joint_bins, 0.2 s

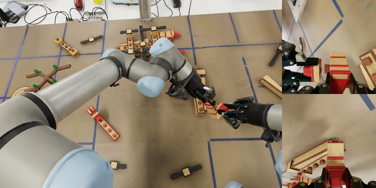R joints 53 -105 150 -138 -48 99, 406 -289 118, 43 50 -75, -72 69 5, 31. L joints -119 -130 -84 -60 42 -169, 444 -247 103, -40 -63 -67, 43 51 -74, 31. Camera 181 -18 786, 41 5 -91, -2 -100 -7

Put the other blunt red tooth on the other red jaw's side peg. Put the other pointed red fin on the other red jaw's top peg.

129 129 128 126 128 129 0 128 128 128 128 128 128 1
